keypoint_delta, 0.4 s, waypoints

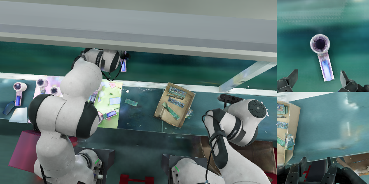R 424 978 98, 0 100 0, 97 0 -26, 48. L -122 1068 506, 4 98 22, 98 0 -18, 89. Camera 1181, 0 97 25, 100 0 0

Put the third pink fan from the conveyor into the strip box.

R500500500500500500500500500 L506514514502502498493501499
